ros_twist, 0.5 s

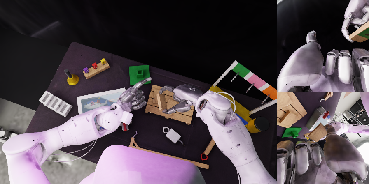R 454 -10 185, -29 55 -78, -91 -41 5, 69, tips -61 -55 199, -59 -139 199, -27 -77 97, -7 -80 91, 11 -88 81. L 491 84 234, 48 -66 58, 56 -28 -78, 97, tips -63 42 194, -66 156 194, -27 77 97, -6 80 92, 12 87 83. Camera 179 28 1032, 32 10 -94, 28 -96 0

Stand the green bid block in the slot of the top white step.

right_twist: {linear: {x: 0.000, y: 0.000, z: 0.000}, angular: {x: 0.00, y: 0.00, z: 0.00}}
right_gripper: {position: 0.025}
right_thumb: {thumb_x: 0.000, thumb_y: 0.000, thumb_z: 0.000}
right_index: {index_x: 0.000, index_y: 0.000, index_z: 0.000}
right_middle: {middle_x: 0.000, middle_y: 0.000, middle_z: 0.000}
right_ring: {ring_x: 0.000, ring_y: 0.000, ring_z: 0.000}
right_little: {little_x: 0.000, little_y: 0.000, little_z: 0.000}
left_twist: {linear: {x: -0.167, y: -0.137, z: -0.127}, angular: {x: -0.73, y: 0.61, z: -0.21}}
left_gripper: {position: 0.097}
left_thumb: {thumb_x: 0.000, thumb_y: 0.000, thumb_z: 0.000}
left_index: {index_x: 0.000, index_y: 0.000, index_z: 0.000}
left_middle: {middle_x: 0.000, middle_y: 0.000, middle_z: 0.000}
left_ring: {ring_x: 0.000, ring_y: 0.000, ring_z: 0.000}
left_little: {little_x: 0.000, little_y: 0.000, little_z: 0.000}
